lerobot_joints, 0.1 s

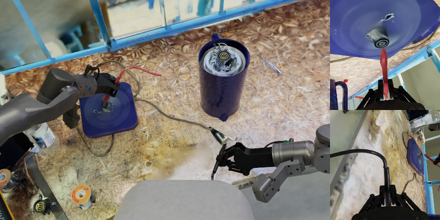R joints 95 65 -121 -108 2 -34 8, 356 -52 55, 8 90 -43, 43 36 83, 11. L joints -114 63 116 -99 93 -42 1, 561 258 113, 63 -24 -74, 55 81 21, 10. Camera -4 -9 845, 54 13 -83, 9 -99 -9
{"right_j1.pos": 94.8, "right_j2.pos": 65.2, "right_j3.pos": -121.5, "right_j4.pos": -107.8, "right_j5.pos": 1.5, "right_j6.pos": -33.9, "right_j7.pos": 8.2, "right_grip.pos": 15, "left_j1.pos": -114.2, "left_j2.pos": 63.3, "left_j3.pos": 116.4, "left_j4.pos": -98.8, "left_j5.pos": 93.1, "left_j6.pos": -42.4, "left_j7.pos": 0.9, "left_grip.pos": 13}

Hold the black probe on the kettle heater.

{"right_j1.pos": 94.8, "right_j2.pos": 65.2, "right_j3.pos": -121.4, "right_j4.pos": -107.8, "right_j5.pos": 1.5, "right_j6.pos": -33.9, "right_j7.pos": 8.2, "right_grip.pos": 0, "left_j1.pos": -113.9, "left_j2.pos": 63.7, "left_j3.pos": 116.7, "left_j4.pos": -98.9, "left_j5.pos": 93.6, "left_j6.pos": -42.0, "left_j7.pos": 1.3, "left_grip.pos": 0}
